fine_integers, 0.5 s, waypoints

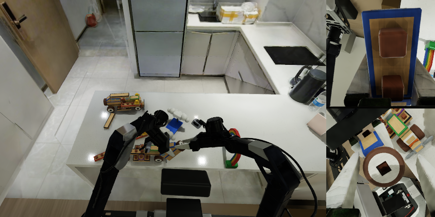R 320 -27 219, 15 85 -51, 69 -45 -56, 70. L 300 13 178, -24 -61 -76, 96 -1 -29, 31. Camera -76 50 957, 64 2 -77, 4 -100 1
31993,-2673,21871,-20354,-7340,-6144,6964,29986,1300,17846,18429,20195,-9491,3131

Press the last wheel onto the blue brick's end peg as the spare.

31537,-4744,23384,-20214,-7432,-6285,7080,30257,1626,17797,18366,20323,-9408,0
